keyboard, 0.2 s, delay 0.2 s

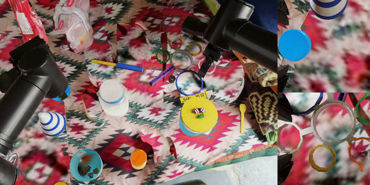R 256 851 425, 1 100 0, 53 0 85, 67. L -292 829 330, -1 100 -1, -62 0 79, 82. Camera 865, 0 94 35, 100 0 0

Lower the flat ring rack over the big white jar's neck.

R> a17 r38 w6 q3 x42
